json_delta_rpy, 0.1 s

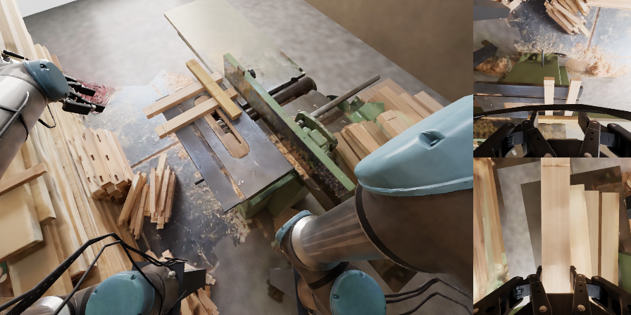R 371 -570 163, 0 1 -100, -39 92 1, 48. L 509 417 257, 34 -47 -82, 81 59 0, 71. Camera 73 3 753, 44 0 -90, 0 -100 0

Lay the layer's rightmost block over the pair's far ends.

{"right": {"grip": 0.08}, "left": {"grip": 0.80}}
